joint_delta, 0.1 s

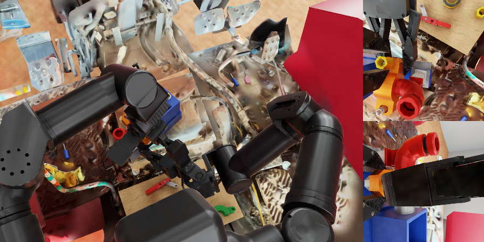R joints 98 -136 -42 -120 -63 -33 -62, 444 -53 164, 87 38 -31, 40 -92 0, 38. L joints 70 179 76 -76 -37 -71 -47, 420 -66 232, 22 -2 -97, 85 50 18, 29. Camera 7 4 1167, 41 -16 -90, -38 -93 0

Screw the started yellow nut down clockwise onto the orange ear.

R500500500500500500500462 L486472458467640621400501
